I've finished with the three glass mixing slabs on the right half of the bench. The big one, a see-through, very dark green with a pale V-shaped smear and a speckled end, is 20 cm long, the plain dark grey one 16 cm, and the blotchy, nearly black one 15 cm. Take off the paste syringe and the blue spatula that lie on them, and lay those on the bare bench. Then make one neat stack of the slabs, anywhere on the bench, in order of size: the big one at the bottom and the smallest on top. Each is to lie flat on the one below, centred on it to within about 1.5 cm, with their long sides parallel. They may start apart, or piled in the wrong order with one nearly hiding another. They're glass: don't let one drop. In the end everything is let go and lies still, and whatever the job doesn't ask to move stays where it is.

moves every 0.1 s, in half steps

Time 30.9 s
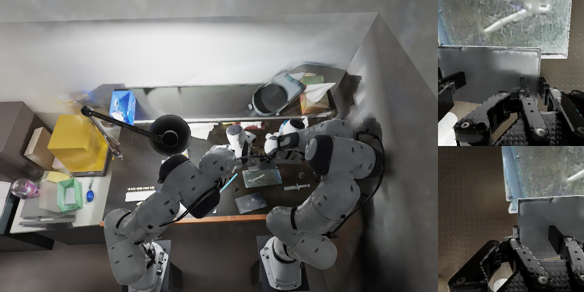C557 R576806419484599498402484492045e594656342 L545807417528596502404528492021e479679330

R474498454 L522486452501498496500
R472500445500496503500 L520488443500496494500
R473500450 L522488447501496496500
R474498452500496503500 L522486450503496494500
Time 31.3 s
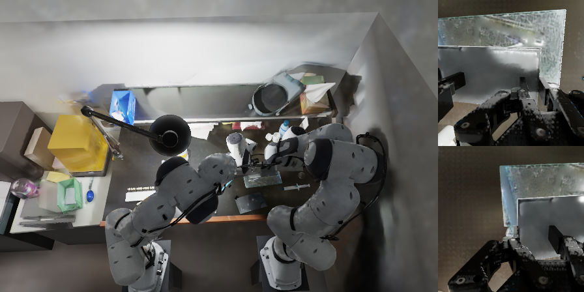C557 R576806408484599499402484489045e591652336 L544807406528596503405528489021e478674325

R474500457499496504500 L522486455500496494500
R474502452 L522486452
R477506463 L524490465
R476510473500496503500 L523496475
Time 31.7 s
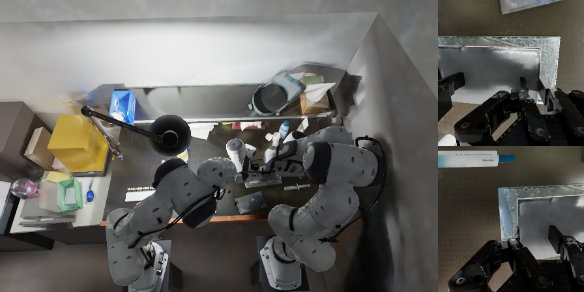C557 R576806401484599498402484488045e590651333 L544807398528596503405529488021e478672322

R475514483 L522498485
R478516491 L522498493
R479512497 L523494499
R481510497 L521494501
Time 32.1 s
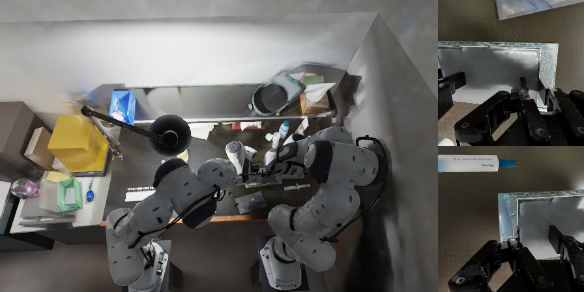C557 R576808400483599498402483487045e591651334 L544809397529596503405529487021e478672322

R484506496 L518496498
R486506498 L513498498
R491506498 L508498497
R497504500 L501498496
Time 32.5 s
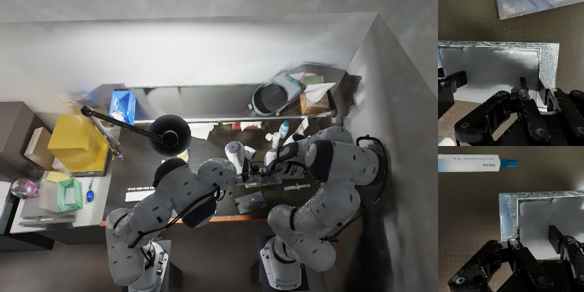C557 R576809400483599498402483487044e591652335 L544809397530595504405530488021e477671322

R503500500 L496496496
R507496501 L491492495
R513494501 L486490495
R508494500 L488492495
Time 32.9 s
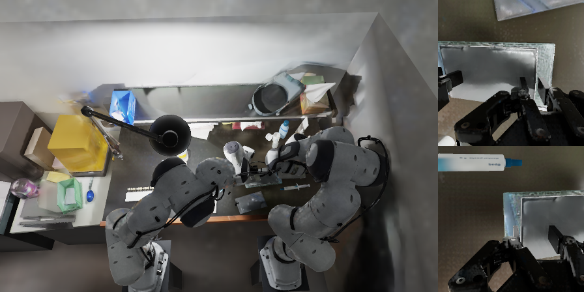C557 R577809400483598498402483486044e592652335 L543808396530595504406531488021e476670322

R501496499 L494498497
R496498499
hold
hold
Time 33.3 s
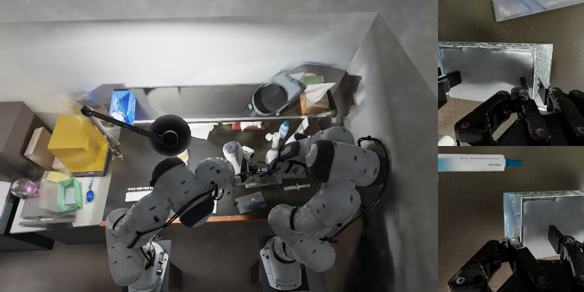C557 R577808400483598498402483486044e592652334 L543808396530595504406531488021e476670322

hold
hold
hold
hold
R498478493 L495474490500498500500
